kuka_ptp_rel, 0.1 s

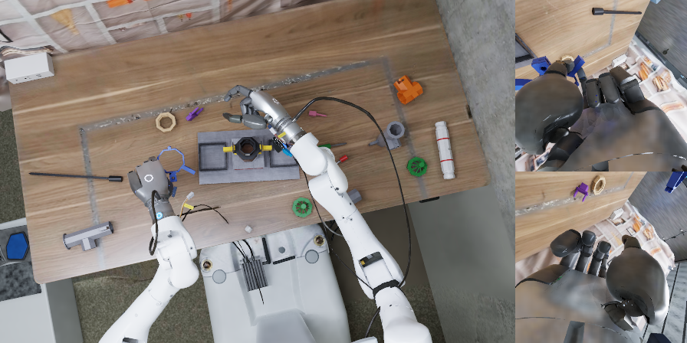R joints -39 -13 -19 -98 -15 -16 20, 663 24 244, 19 90 -40, -95 27 14, 35, tips -50 -137 240, -48 -182 239, -11 -127 172, 11 -127 167, 23 -134 139. L joints 44 44 34 -133 97 47 -70, 535 247 212, 19 28 -94, 84 46 31, 8, tips -65 155 216, -66 172 218, -32 148 127, -13 151 125, 2 166 111. Camera 290 20 1384, 16 -3 -99, -21 -98 0

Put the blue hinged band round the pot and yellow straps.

R: PTP_REL {A1 -0.95, A2 0.57, A3 0.25, A4 -1.20, A5 1.91, A6 -1.05, A7 -0.71}
R: GRIP(36.4)
L: PTP_REL {A1 -1.22, A2 -2.03, A3 1.12, A4 1.06, A5 2.14, A6 0.19, A7 0.23}
L: GRIP(0.0)
